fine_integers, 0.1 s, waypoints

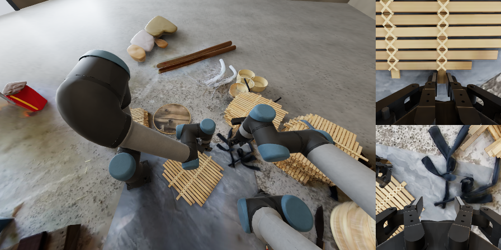R 257 -157 174, 0 0 -100, 37 -93 0, 51. L 257 19 23, 0 0 -100, 48 88 0, 14. Camera -58 41 792, 52 13 -84, 23 -97 -1
25738,-15715,17408,-30864,-5839,23,5096,25697,1868,2294,-7782,-30384,1,1381

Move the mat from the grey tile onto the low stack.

25647,-15737,17506,-30883,-5946,22,5107,25696,1870,2685,-7790,-30378,-22,0
